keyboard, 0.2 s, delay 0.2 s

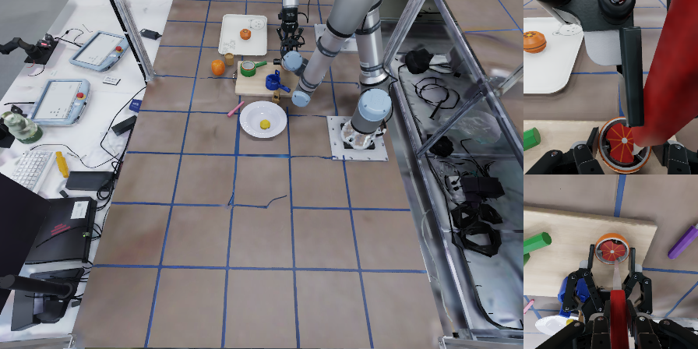R 166 855 1190, 6 82 -56, 99 0 11, 18. L 159 951 1202, 0 64 77, 100 0 0, 58. Camera 1000, 3 88 48, 100 -3 0

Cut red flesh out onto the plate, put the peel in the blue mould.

R> x18 L> f1 s1 x40
